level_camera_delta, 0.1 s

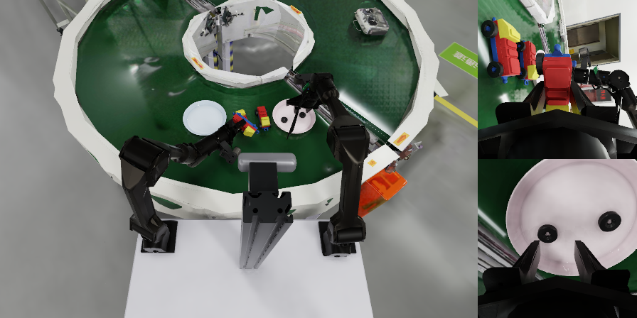R 271 898 703, -5 97 24, -99 -3 -10, 42. L 24 816 572, 73 16 66, 26 -96 -5, 31. Camera 936, 1 88 47, 100 -1 0

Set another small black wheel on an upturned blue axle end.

R511493503502500497501 L494514498494497502483
